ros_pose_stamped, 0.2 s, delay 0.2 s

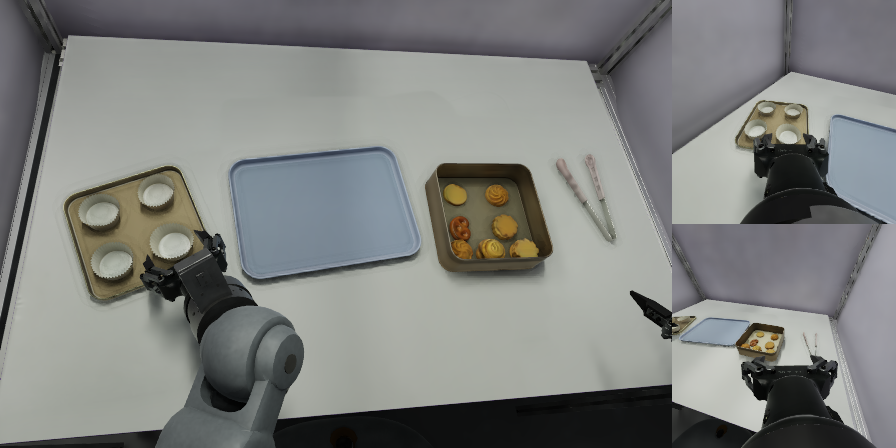R 305 -349 171, 80 19 -58, 25 -97 3, 102. L 429 329 36, 67 39 -63, 51 -86 0, 74. Camera 151 206 718, 41 -17 -90, -8 -99 15
right_pose: {position: {x: 0.3051, y: -0.3490, z: 0.1708}, orientation: {x: -0.880, y: -0.118, z: -0.459, w: 0.047}}
right_gripper: {position: 0.1018}
left_pose: {position: {x: 0.4287, y: 0.3287, z: 0.0361}, orientation: {x: -0.870, y: -0.237, z: -0.418, w: 0.112}}
left_gripper: {position: 0.0744}

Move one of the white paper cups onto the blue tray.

left_pose: {position: {x: 0.4372, y: 0.3336, z: 0.0263}, orientation: {x: -0.870, y: -0.234, z: -0.418, w: 0.115}}
left_gripper: {position: 0.0690}
